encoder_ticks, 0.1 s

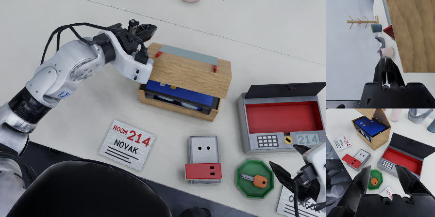R joints -112 -115 130 -13 72 -4 41, 248 -219 128, 49 61 -62, 78 -63 -1, 52. L joints -43 48 -18 -5 35 -3 -37, 401 94 157, 80 -50 -34, -29 18 -94, 0. Camera 96 -36 669, 29 10 -95, 33 -94 0
778,742,3524,1899,2865,2006,2518,52,1562,2589,1842,1991,2452,2009,1630,0

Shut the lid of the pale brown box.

778,742,3524,1899,2865,2006,2518,52,1679,2602,1866,1840,2478,2074,1633,0
